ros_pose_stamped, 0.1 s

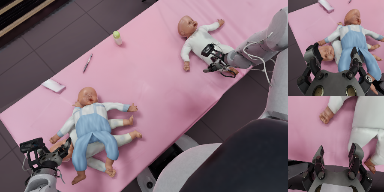R 316 -515 92, 37 10 -92, 19 -98 -3, 83. L 446 342 226, 66 -26 -70, -34 -94 3, 94. Camera 239 29 924, 20 -15 -97, -62 -79 0
right_pose: {position: {x: 0.3162, y: -0.5154, z: 0.0924}, orientation: {x: -0.976, y: -0.094, z: -0.192, w: 0.032}}
right_gripper: {position: 0.0832}
left_pose: {position: {x: 0.4458, y: 0.3415, z: 0.2256}, orientation: {x: 0.910, y: -0.151, z: 0.379, w: 0.080}}
left_gripper: {position: 0.0935}

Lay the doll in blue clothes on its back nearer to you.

right_pose: {position: {x: 0.3262, y: -0.4874, z: 0.0961}, orientation: {x: -0.974, y: -0.113, z: -0.192, w: 0.037}}
right_gripper: {position: 0.0842}
left_pose: {position: {x: 0.4455, y: 0.3408, z: 0.2263}, orientation: {x: 0.914, y: -0.161, z: 0.365, w: 0.080}}
left_gripper: {position: 0.0925}
